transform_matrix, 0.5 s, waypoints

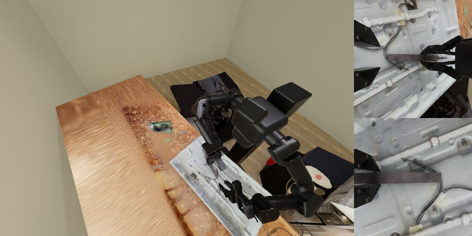R 272 25 25, 0 1 -100, 100 -9 0, 21. L 289 205 62, -7 -70 -71, -100 9 0, 36. Camera 699 270 1139, -27 -56 -78, -90 43 0
right matrix: 0.089 0.996 -0.003 0.272 0.996 -0.089 0.011 0.025 0.011 -0.004 -1.000 0.025; gripper: 0.021
left matrix: -0.063 -0.996 -0.066 0.289 -0.707 0.091 -0.702 0.205 0.705 0.002 -0.709 0.062; gripper: 0.036

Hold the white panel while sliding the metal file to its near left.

right matrix: 0.087 0.996 -0.002 0.272 0.996 -0.087 0.006 0.025 0.006 -0.002 -1.000 0.019; gripper: 0.036
left matrix: -0.064 -0.996 -0.067 0.289 -0.706 0.092 -0.702 0.205 0.705 0.002 -0.709 0.062
